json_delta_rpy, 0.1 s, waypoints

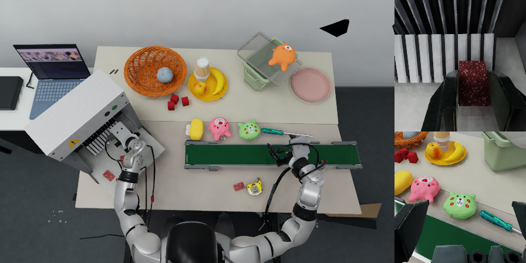R 351 -292 226, 84 34 -43, 38 -93 -1, 82. L 424 306 113, 58 63 -51, 73 -68 -1, 26. Camera 79 -5 1034, 36 0 -93, 0 -100 0

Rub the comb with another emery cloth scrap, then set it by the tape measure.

{"right": {"position": {"x": 0.0, "y": -0.1, "z": -0.1}, "rotation": {"roll": 0.1, "pitch": 0.0, "yaw": 0.4}}, "left": {"position": {"x": -35.4, "y": 30.6, "z": 1.8}, "rotation": {"roll": 0.4, "pitch": 0.0, "yaw": -0.2}, "grip": 0.00}}
